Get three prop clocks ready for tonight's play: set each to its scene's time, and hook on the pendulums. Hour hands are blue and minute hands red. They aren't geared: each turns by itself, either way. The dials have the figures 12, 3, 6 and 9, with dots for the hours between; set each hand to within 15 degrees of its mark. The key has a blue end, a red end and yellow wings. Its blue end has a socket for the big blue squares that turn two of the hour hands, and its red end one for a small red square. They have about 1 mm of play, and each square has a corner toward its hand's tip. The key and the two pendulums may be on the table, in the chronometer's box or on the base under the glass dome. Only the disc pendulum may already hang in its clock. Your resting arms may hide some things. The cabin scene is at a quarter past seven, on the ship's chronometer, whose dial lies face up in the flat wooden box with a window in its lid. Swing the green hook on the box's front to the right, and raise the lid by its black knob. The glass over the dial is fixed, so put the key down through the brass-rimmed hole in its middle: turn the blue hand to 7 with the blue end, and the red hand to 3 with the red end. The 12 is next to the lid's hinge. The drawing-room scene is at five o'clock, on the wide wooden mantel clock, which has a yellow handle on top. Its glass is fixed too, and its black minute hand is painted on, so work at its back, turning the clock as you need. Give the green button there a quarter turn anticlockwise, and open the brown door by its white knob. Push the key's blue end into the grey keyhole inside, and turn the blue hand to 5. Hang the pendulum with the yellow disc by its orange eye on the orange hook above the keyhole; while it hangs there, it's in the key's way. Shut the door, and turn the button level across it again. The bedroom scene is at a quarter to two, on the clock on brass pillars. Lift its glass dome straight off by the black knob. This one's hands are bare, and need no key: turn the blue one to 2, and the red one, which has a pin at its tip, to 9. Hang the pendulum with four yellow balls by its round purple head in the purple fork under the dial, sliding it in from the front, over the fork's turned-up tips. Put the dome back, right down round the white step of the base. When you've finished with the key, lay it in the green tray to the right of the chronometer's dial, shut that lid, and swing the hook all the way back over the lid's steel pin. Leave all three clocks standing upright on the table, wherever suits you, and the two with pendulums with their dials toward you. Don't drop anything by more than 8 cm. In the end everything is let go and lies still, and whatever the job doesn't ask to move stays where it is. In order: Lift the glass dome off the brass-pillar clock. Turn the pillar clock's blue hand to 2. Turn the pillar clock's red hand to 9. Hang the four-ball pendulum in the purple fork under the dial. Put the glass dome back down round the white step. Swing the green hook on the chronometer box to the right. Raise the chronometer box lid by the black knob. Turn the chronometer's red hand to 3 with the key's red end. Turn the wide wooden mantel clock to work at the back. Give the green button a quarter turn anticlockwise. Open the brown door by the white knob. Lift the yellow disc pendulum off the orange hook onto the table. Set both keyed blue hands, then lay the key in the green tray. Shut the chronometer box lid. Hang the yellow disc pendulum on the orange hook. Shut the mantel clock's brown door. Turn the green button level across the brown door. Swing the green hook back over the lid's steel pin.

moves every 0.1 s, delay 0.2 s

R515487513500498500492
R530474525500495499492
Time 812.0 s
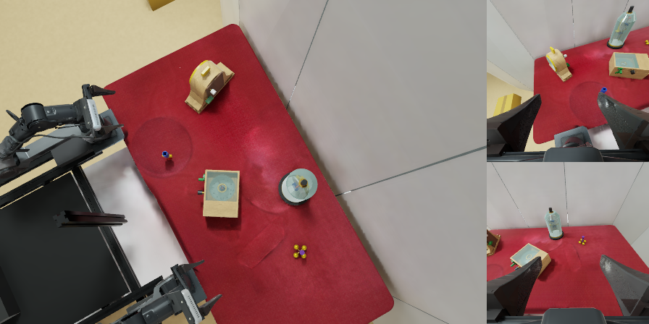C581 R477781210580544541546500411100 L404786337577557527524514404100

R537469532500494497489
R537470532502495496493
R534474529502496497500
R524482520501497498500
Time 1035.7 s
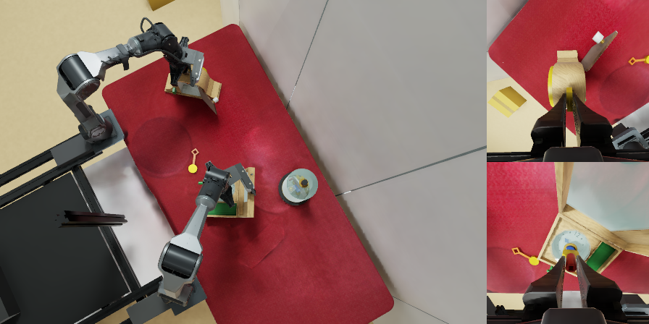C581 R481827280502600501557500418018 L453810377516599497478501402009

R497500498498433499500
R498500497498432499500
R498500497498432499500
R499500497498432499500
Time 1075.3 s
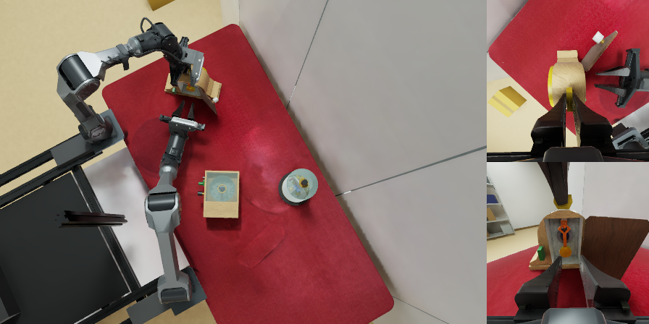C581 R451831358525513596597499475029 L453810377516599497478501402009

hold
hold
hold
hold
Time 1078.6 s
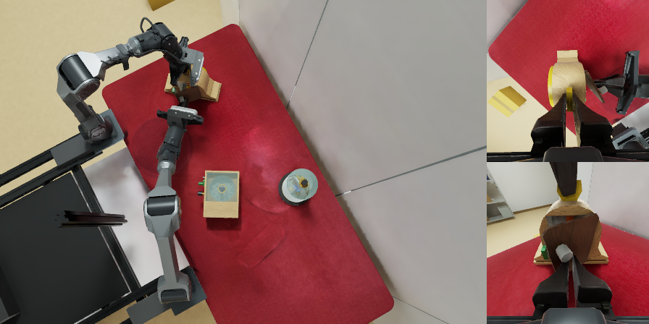C581 R448832363520535591598499479004 L452810377516599497478501402009

R497509514497500500500
R499508512
R499508508
R499508505
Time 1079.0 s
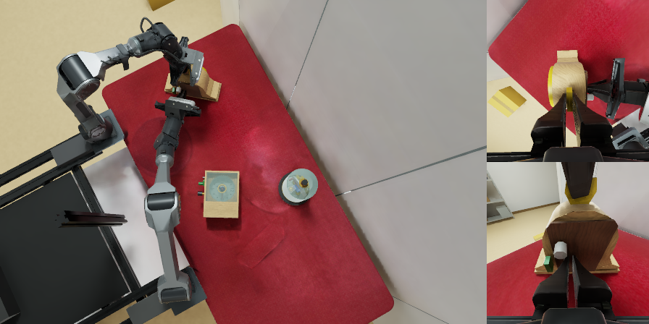C581 R447832369521536591598499478004 L452810377516599497478501402009

R496505495 L501500498
R491502487499499501500 L501500497
R492502488 L501500497
R487499491501499501514 L501500497
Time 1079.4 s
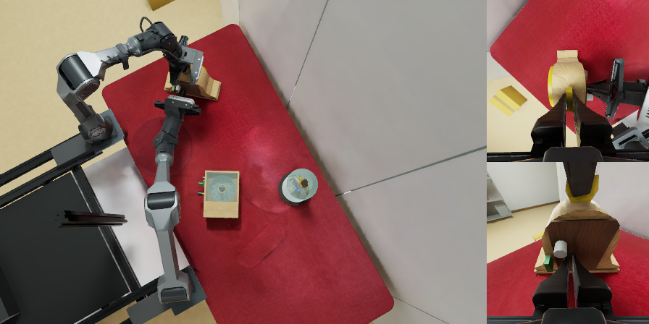C581 R446833369521537590598498478004 L452810378516599498478501402009

R486498494501499500514 L501500497
R485500494500500500507 L501500497
R486501495499500501519 L501500498
R489501496499500501519 L501500498
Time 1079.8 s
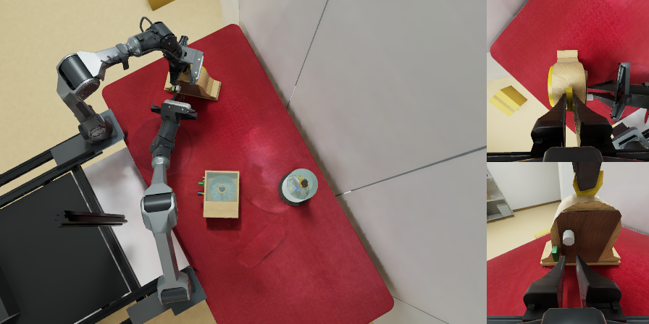C581 R441833365520537591598499479017 L452810378516599498478501402009

R492501497499500501509 L501500498
R493501498 L501500498
R492501498 L501500498
R492502497 L501500498
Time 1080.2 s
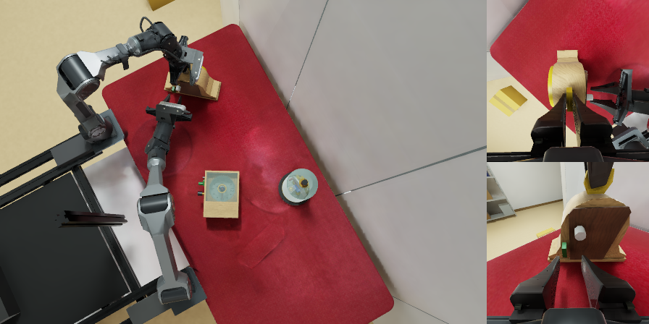C581 R438833364519538591598499480035 L452810378516599498478501402009

R494502498
R497502499
R500501499
hold
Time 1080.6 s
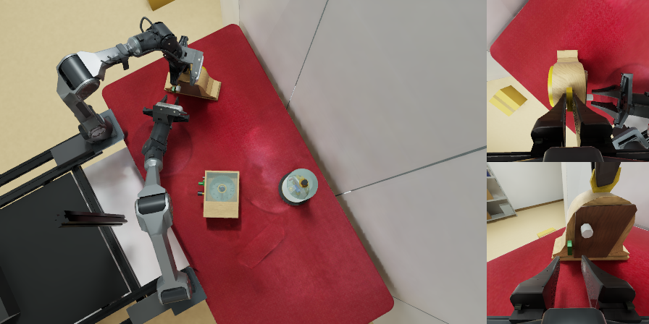C581 R436833363519538591598500480035 L452810378516599498478501402009

hold
hold
hold
R502505505499501500500
R504509509
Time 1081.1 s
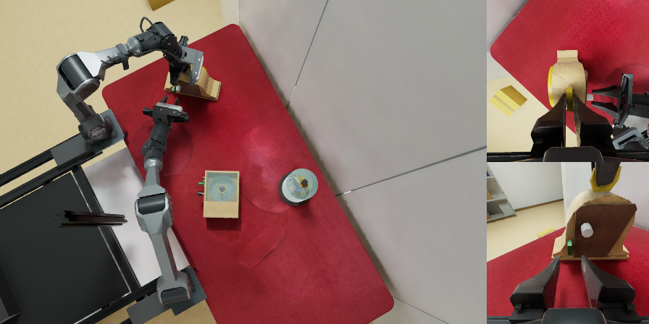C581 R436834363519538590598500479035 L452810378516599498479501402009

R503510509498500500500
R503512510
R502512510
R502511508
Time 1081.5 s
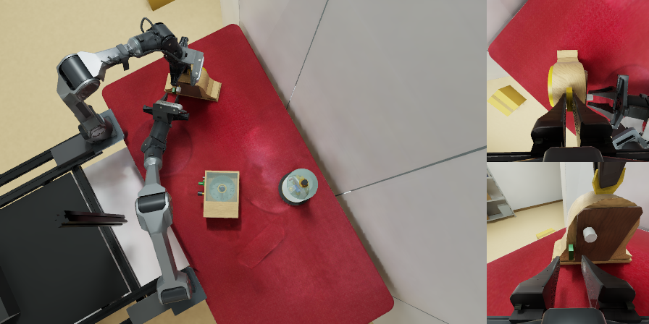C581 R436834366520538590598499479035 L452810377516599497479501402009

R503510507
R502510508
R502507509
R503504510500499501500
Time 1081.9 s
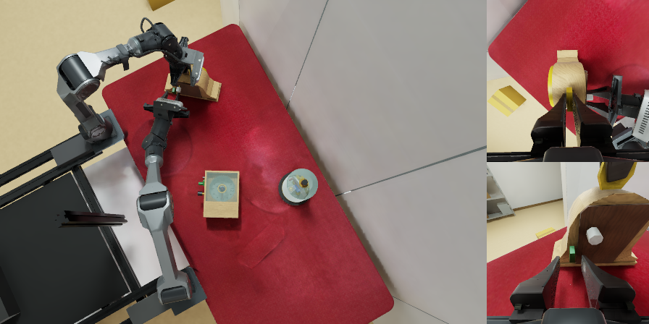C581 R436835368520538590598499479035 L452810377516599497479501402009

R503503507
R502504504
R501506502
R500507501
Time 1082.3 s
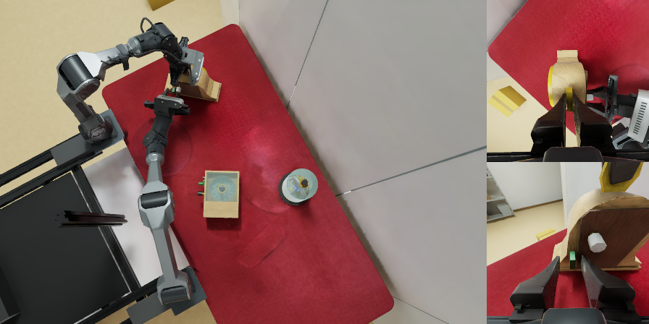C581 R437835370520537591598499479035 L452810377516599497478501402009

R500507501
R500507501
R500505501
R500503501
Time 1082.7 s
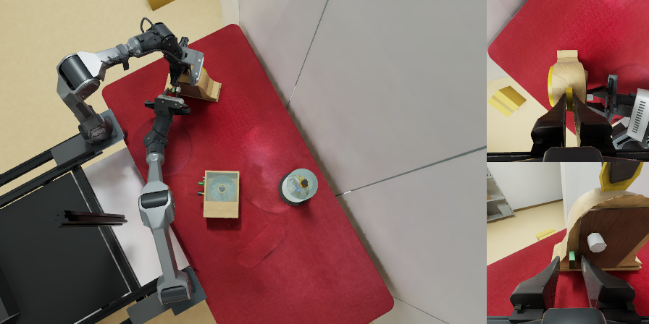C581 R437836370520538590598499479035 L452810377516599497478500402009

hold
hold
hold
R501498499
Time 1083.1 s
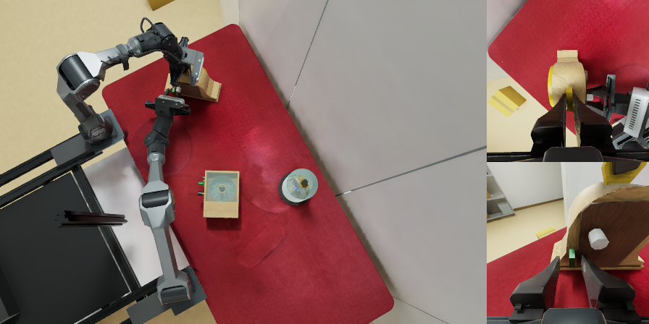C581 R437836370519539590598500479035 L452810377516599497478500402009

R501498498
R501498498500500499495
R501498498499500499495
R501498498499500500492
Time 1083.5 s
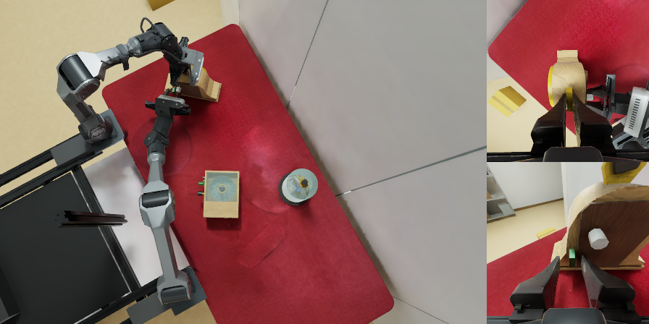C581 R437837370519538590598500480034 L452810377516599497478501402009

R500497498500500500492
R500497498500501500492
R500497498500501500492
R501497499500501500492
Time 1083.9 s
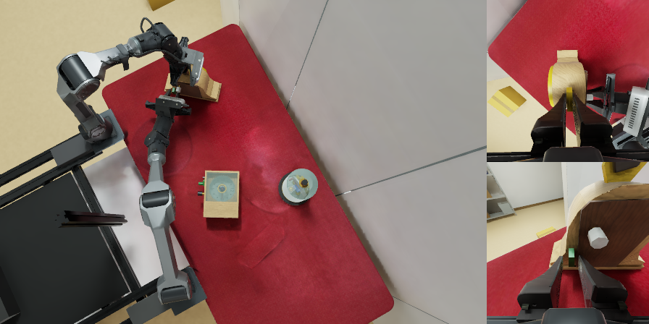C581 R437837370519539590598499480023 L452810377516599497478501402009

R502498499500501500492
R502499500500501500493
R502500500500500500495
R501499500500500500495
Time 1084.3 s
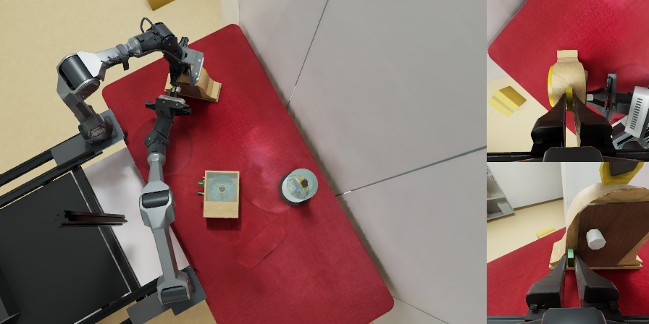C581 R437836370519539590598500479012 L452810377516599497478501402009

R500500500500500500495
R500500500500500500495
R500500500500500500506
hold
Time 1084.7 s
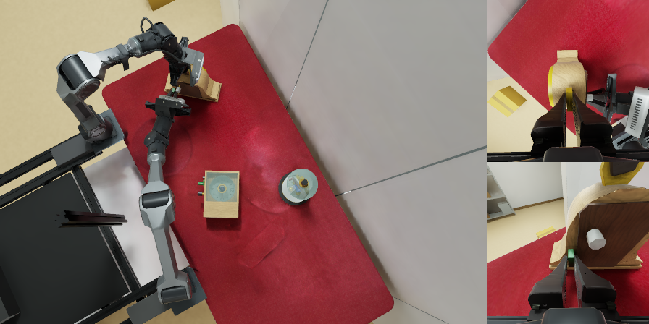C581 R437836370519539590598500479010 L452810377516599497478500402009

hold
hold
R500500500505509521500
R500500500510517543500
R500500500513524560500
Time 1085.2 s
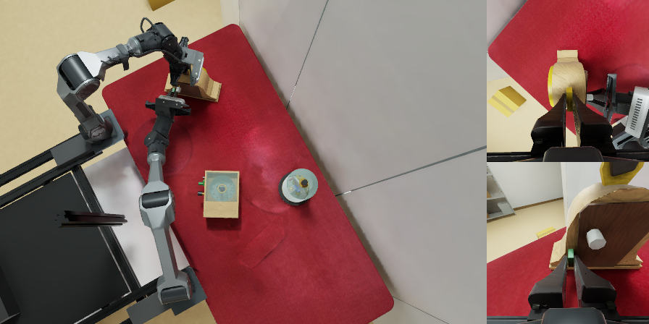C581 R437836370519539590598501479010 L452810377516599497478500402009

R501500500514527566500
R501500500515527567506
R501500500515528568500
R502500500515528570506
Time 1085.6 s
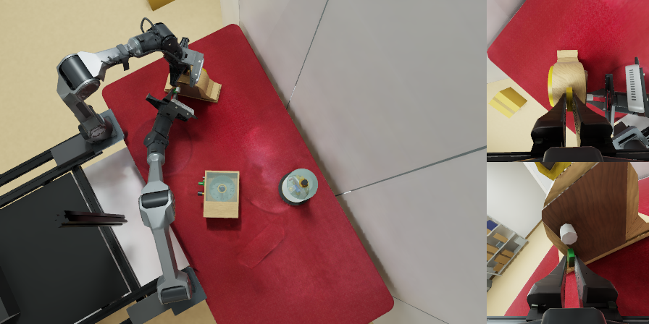C581 R437836370519539590573556460012 L452810376515599497476500403009

R502500500515528569500
R502500500510520548500
R502501501505511525506
R502501501502504509500
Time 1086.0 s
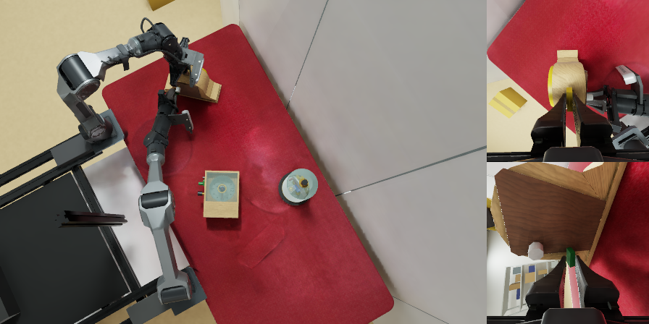C581 R436836370518540590494592461014 L452810376515599497476500403009

R502500501501503505500
R502501501501502504500
R502501501501502504500
R502500501501502503500
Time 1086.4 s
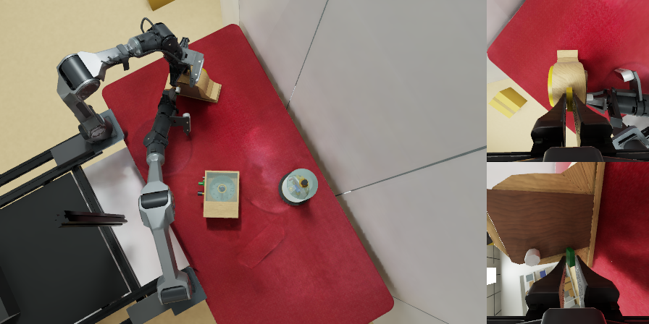C581 R436836370518540590490592461014 L452810376515599497476500403009

R502500501501502502500
hold
R499497501501500500514
R496493500501499498500
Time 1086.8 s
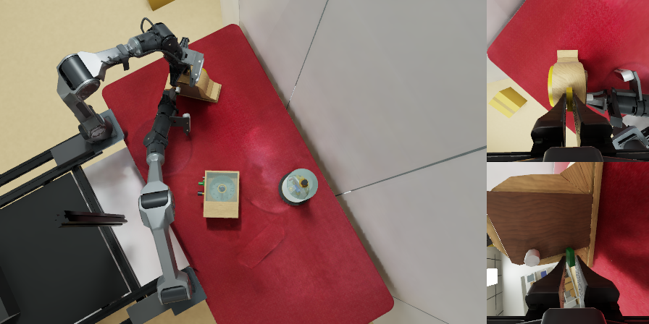C581 R436836370518540590488592462014 L452810376515599497476500403009

R495494500500498494512
R494495499499496490505 L500500500500504500492
R496495499499496491500 L500500500500504500492
R496494499500497492500 L500500500500504500492
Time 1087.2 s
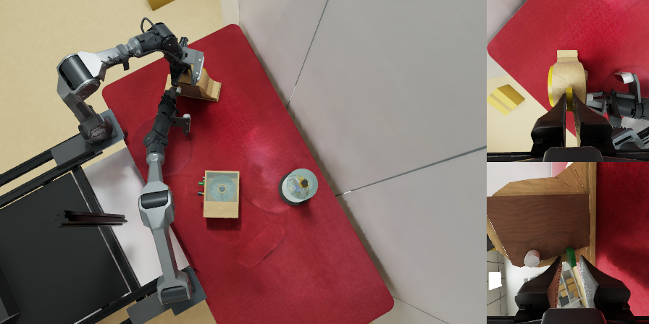C581 R437836370519540590484591463030 L452810377515599497481500402009

R494491490500497493500 L500500500500504500492
R492488482500497493500 L500500500500503500492
R492487479500496494500 L501500500500503500492
R490490485500496494500 L501500500501503500492
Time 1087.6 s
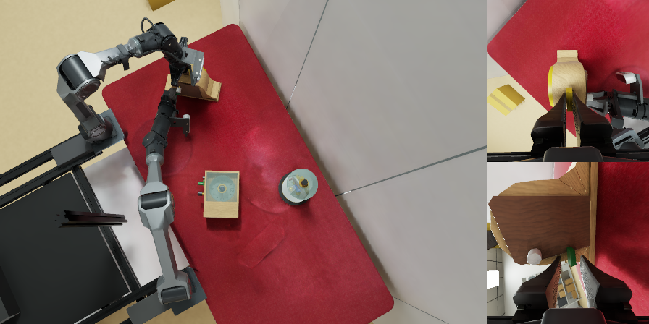C581 R437835368520540590486592462031 L452810377515599497481500402009

R489494487499495494500
R489496487499496494500
R489497487498496494500
R489496488499496494500
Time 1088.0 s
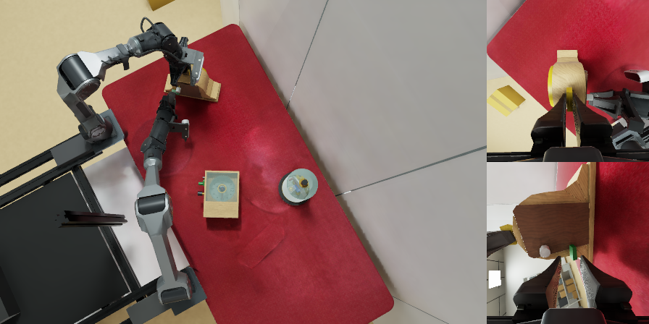C581 R437832363521539590486592463031 L452810377515599497479500402009

R490496489499495494500
R490497489499495494500
R490497490499495494500
R490497491499496494500
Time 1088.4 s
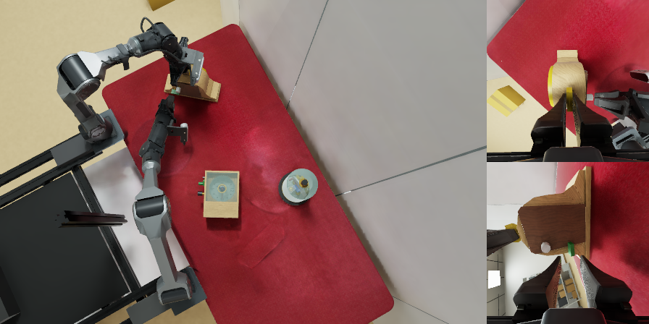C581 R436832360521540589486592462031 L452810377515599497479500402009

R491497494499496494500
R492498496499496494500
R492499497499496495500
R493499497499496495500
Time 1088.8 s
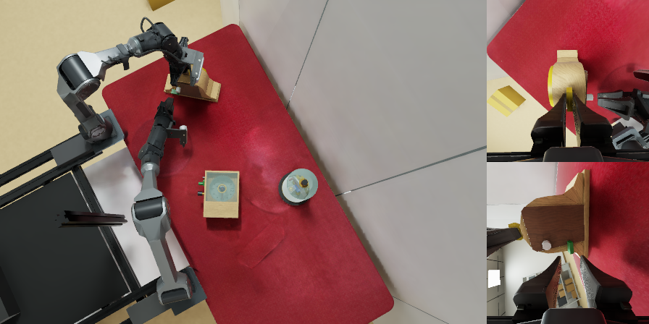C581 R435831358521540589487592463031 L452810377515599497479500402009

R493499497499496495500
R492499498499495494500
R493499499499496495500
R495499499499497496500
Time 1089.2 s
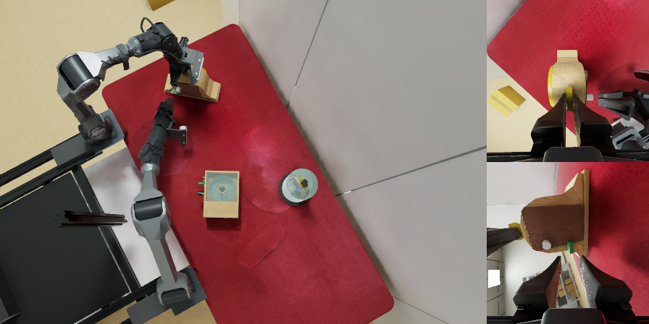C581 R435831357520540590487592462031 L452810377515599497479500402009

R498500499
hold
hold
hold
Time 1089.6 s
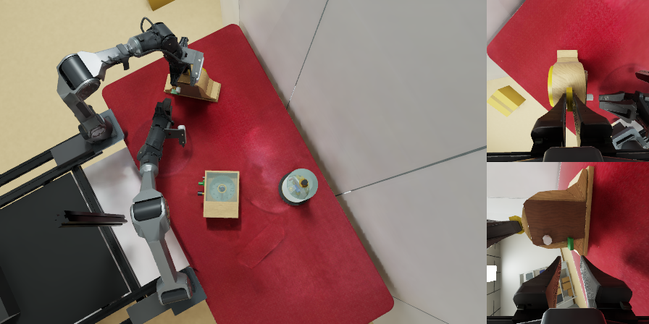C581 R434830357519539590492592461031 L452810377515599497479500402009

R505496494499497493500 L499495500
R510491488497494485500 L499489499
R513486484497492480500 L499485499500496500492
R514483483498492478500 L498481499500492500492
R515483482498492478500 L496482499500484499492
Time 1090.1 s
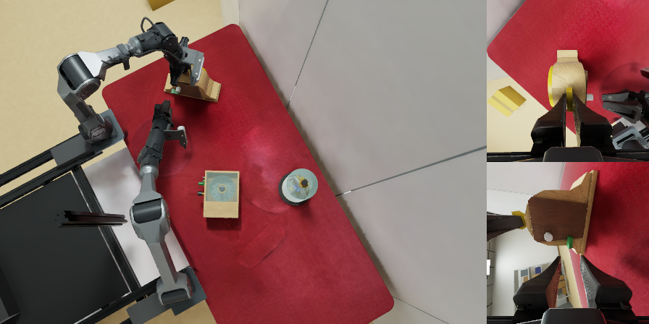C581 R434829354518540590503591459031 L452810377515599497478500403009

R513484481498491477500 L496483500500476497492
R512485480498490477500 L495484501501472497492
R511486479498490477500 L495484502501470496492
R510487478498490478500 L495485503502470496492
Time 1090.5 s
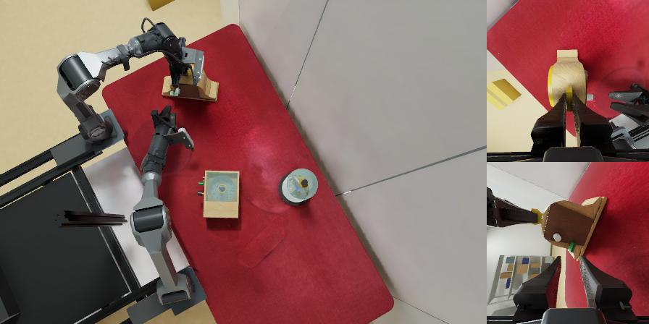C581 R437824348517539591530586458031 L451809376512599497490498400009

R510487478498490478500 L495485503502470495492
R509488477498490478500 L496485504503470495492
R508488476499490478500 L497485504503469495492
R507489475499490478505 L497485504503469495492
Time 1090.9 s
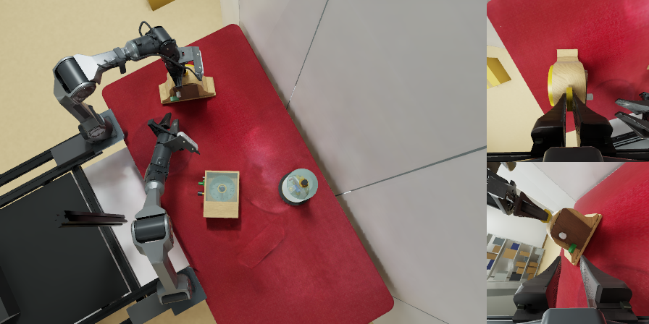C581 R439819339513538592558572462031 L448809375510599501522498402009

R506490475499489478505 L497485504503469495492
R506491474499489478500 L498485504503470494492
R505491473499489479500 L497485504503470494492
R503493471499489479500 L497485504503470494492
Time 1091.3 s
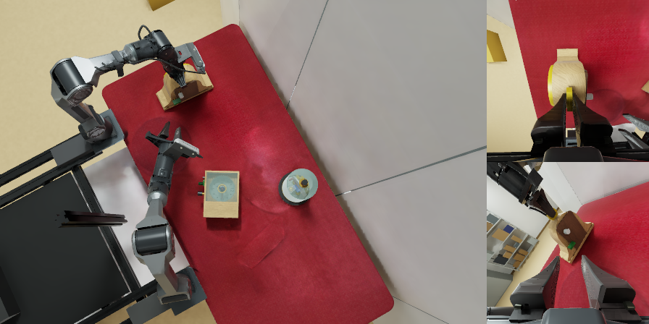C581 R440816331510537592577556469036 L446809375508600504546500411009

R502493471499488479500 L497485504503470495492
R501494470499488479500 L497485504503470495492
R501495469499488479500 L496485504503470495492
R500497467500488480500 L495485503503471495492
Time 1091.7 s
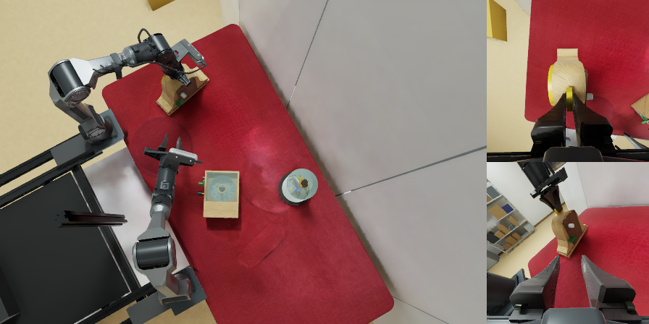C581 R440814320504537593593533483036 L445809375505600508573502431009

R499498466500487480500 L495485502503471495492
R498499466500487480500 L495485502503471495492
R497499466500487480500 L495485502503470495492
R499498478501491487500 L497484503503479495492
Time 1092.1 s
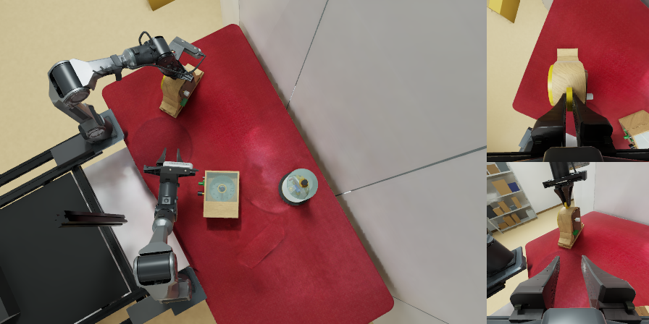C581 R440813309499538593599513496036 L443810375503599511587503451009

R501498490501496494500 L496485503503479496492
R502498499 L496486503503477496492
R503498501 L495486503503473496492
R503499501 L495487503503471496492
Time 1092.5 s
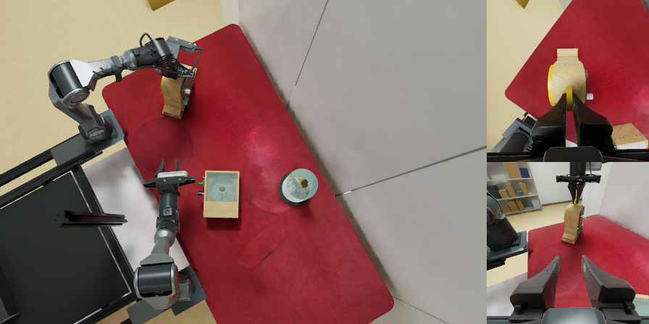C581 R438813302494538592600499507036 L442810375499599512596504472009

R503499501 L495487502503471496492
R503500501 L495487502503471497492
R502500501 L495487502503471497492
L495487503503471497492
